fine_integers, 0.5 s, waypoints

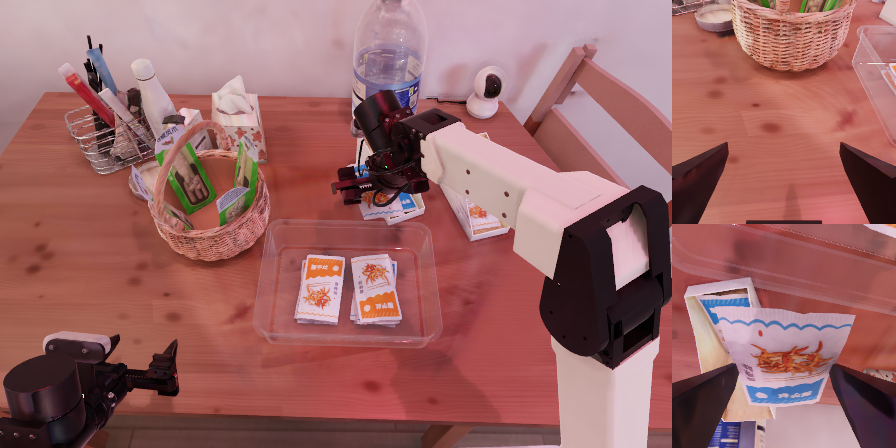R 465 -83 134, 47 9 -88, -19 98 0, 69. L 216 271 91, 81 -14 -57, -13 -99 6, 88. Camera -20 0 696, 59 -2 -80, -3 -100 0
46502,-8280,13379,-2582,26364,670,6888,21623,27101,9134,26793,-1371,14024,8780

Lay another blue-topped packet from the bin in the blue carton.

52365,-12683,14166,-4026,26202,1021,4998,21624,27097,9138,26792,-1377,14024,8780
